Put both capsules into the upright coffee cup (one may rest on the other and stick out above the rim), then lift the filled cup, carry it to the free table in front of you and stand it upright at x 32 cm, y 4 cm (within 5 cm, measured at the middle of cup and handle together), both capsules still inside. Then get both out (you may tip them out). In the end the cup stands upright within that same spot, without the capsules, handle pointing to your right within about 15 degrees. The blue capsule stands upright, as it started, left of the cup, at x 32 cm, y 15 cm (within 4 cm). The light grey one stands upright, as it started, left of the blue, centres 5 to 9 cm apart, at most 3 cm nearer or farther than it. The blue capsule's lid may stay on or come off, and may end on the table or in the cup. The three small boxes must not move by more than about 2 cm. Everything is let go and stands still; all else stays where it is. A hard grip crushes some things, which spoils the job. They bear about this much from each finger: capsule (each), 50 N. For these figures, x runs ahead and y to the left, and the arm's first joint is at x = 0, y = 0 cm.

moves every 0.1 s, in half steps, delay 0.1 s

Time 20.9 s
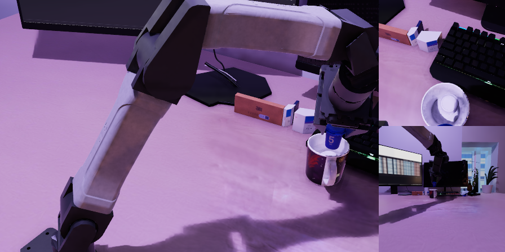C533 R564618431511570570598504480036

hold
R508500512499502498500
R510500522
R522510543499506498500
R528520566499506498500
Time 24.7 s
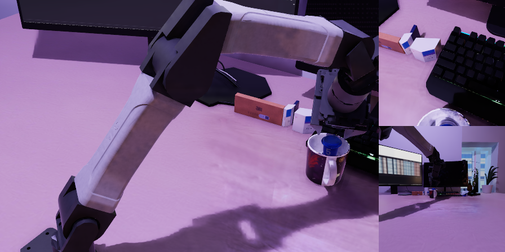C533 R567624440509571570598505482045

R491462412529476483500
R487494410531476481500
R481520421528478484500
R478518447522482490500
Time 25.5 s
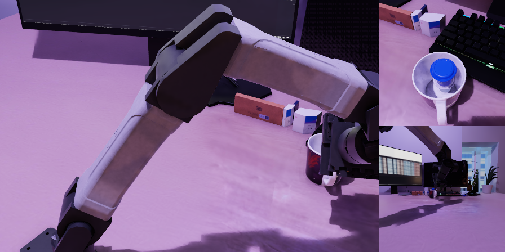C533 R565632420505560580599504491045

R494482499508496497500
R497480499508498497500
R497480499508498497500
R498482497506498498500
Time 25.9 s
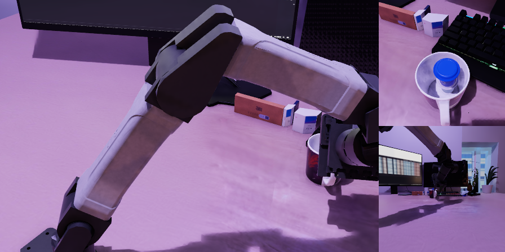C533 R565632421504558581600504492045

R498484497
R498486497
R500488500
R503488501
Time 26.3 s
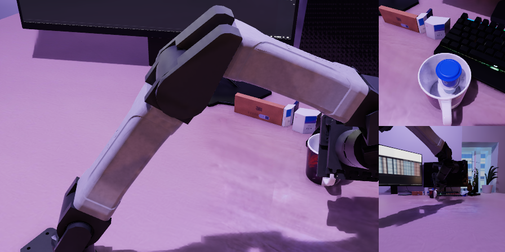C533 R564631420503557582600505493045

R506490501
R506490501
R506490501
R506490501
R506490501
R506490501
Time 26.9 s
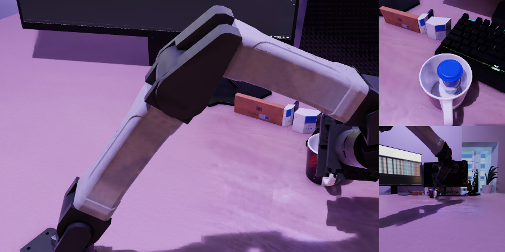C533 R564631420503557582600505493045

R503494501
R502496499
hold
hold
hold
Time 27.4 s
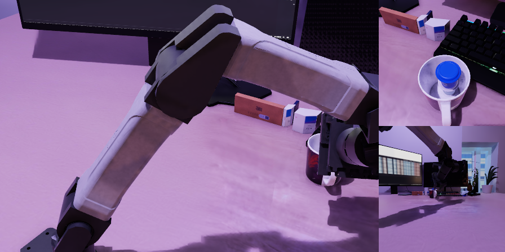C533 R565630420504557582600504493045

hold
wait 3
R504510507
R509520513501500497500
R515544529501498494500
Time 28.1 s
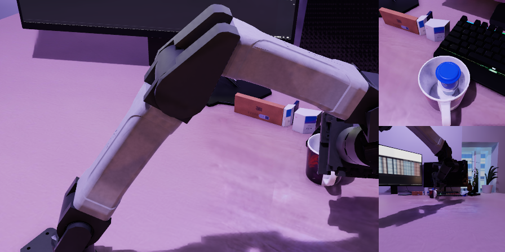C533 R565630420504557582600503493045

R519568543501498494500
R510588554500496500495
R502602559499496506495
R497600546498498511500
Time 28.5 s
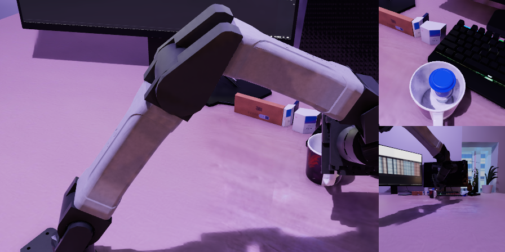C533 R568633426506555583600496495037

R491598530497500514500
R488584515496502515500
R486572507496502515500
R485566506495502513486
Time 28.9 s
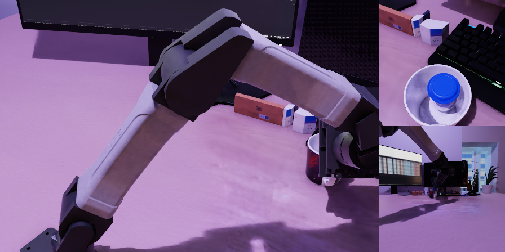C533 R568637429505555584600497496040

R483566507496500515486
R482566505496500515500
R485564506495500513500
R485564506495500513500
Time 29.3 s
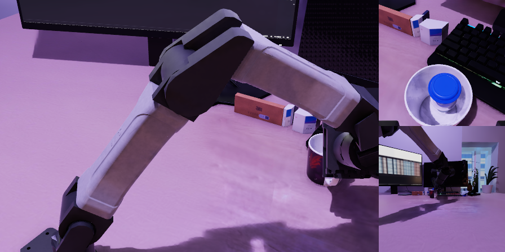C533 R568638429505555584600497496026

R485564506495500513500
R483558504495500513500
R488540501497502509500
R499514498497502502474
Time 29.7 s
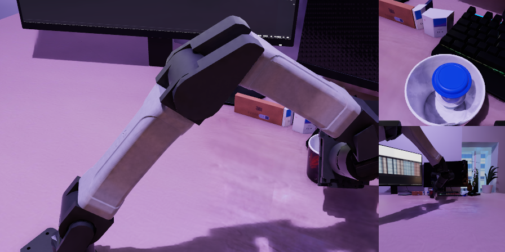C533 R565646430501556583600504496026

R505498497499502498474
R503494498499502498488
R502494499500500500489
R502496499500500500489
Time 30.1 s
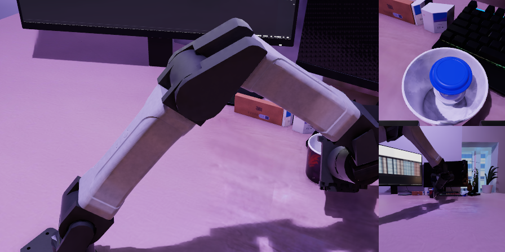C533 R566646430501557582600504496012

R501492497
R501490497
R497482499
R494476499
R486464500500502500490
R476454504
R460444508501504497490
R449436513502506496490
R437428521505506494490
R437420528508506487490
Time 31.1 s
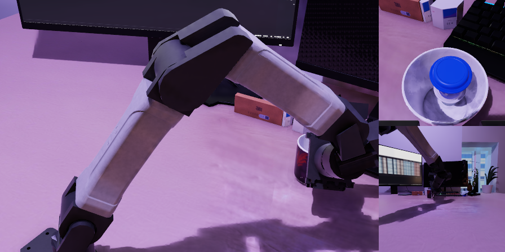C533 R556645430501561580599509492012

R431418534510506483490
R428418537513506479490
R423426540514506481490
R417436542514508481490
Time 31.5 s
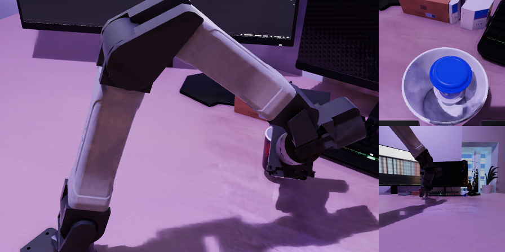C533 R539641432504562578599509488012

R414446541515508483490
R410452539515510483490
R415454538515510483490
R419458541515512483490
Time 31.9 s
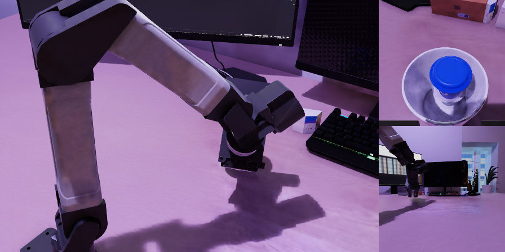C533 R518640436507563577598509484012

R426462541515512483490
R430468540516512484490
R443476537516510484490
R451480535516510484490
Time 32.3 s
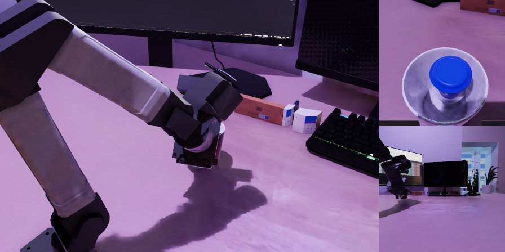C533 R499643439510564576598507481012

R466484535518508483490
R475484534518506483490
R489482534520504484490
R491486530517500486490
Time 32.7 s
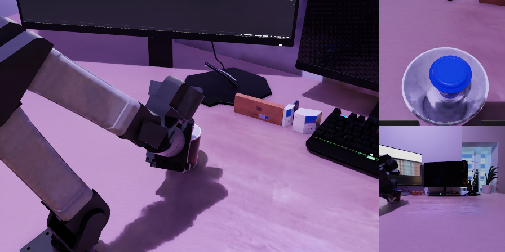C533 R492645441513562577598504479012

R496490522515498490490
R497494517512496492490
R499496513509496496490
R498498511508496497490
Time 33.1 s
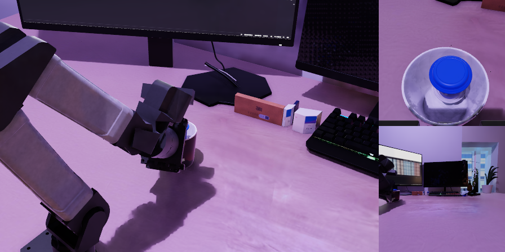C533 R491646443515560579598502479012

R497500509506496498490
R495500506
R493500504
R493500504
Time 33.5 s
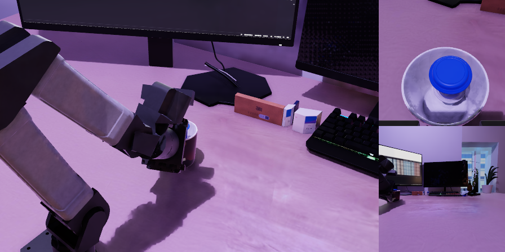C533 R491646443516558580598502479012

R493498504
R492498503
R492500503
R494500502
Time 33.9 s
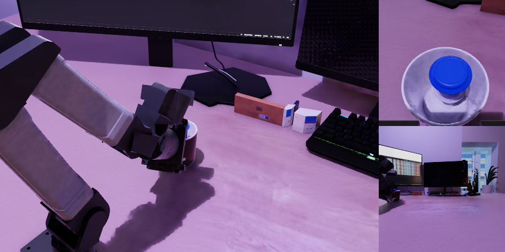C533 R491646444516558580598502479012

R494498502
R494500502
R494500502
R494498502
R494498502
R496500501
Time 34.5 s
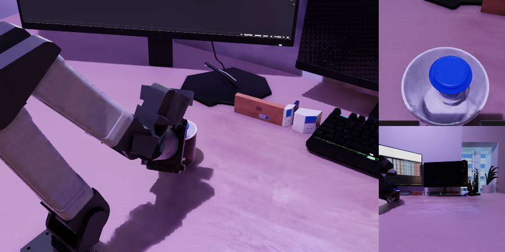C533 R491646444516557580598502480012

hold
hold
hold
hold
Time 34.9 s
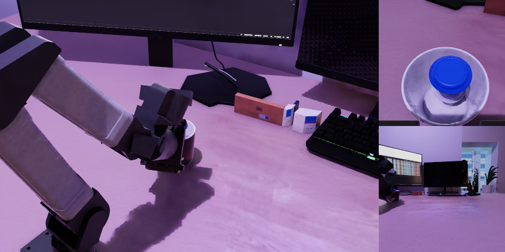C533 R490646444514557581598502481012

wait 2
R502498499499500498529
R502498499499500498529
R496494491495500503525
R490490482492502506500
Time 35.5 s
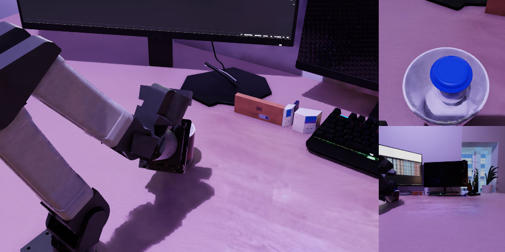C533 R490646444514557581598503482041

R488460475488504508500
R490432471487506509500
R505398479489524505500
R516386484489540502500
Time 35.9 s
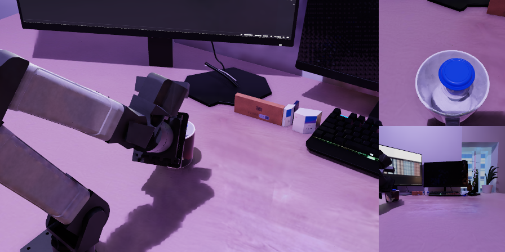C533 R488636442513558581598503481040

R521408488494578502504
R529430490498612501500
R522464490502626499507
R528476488505632497500
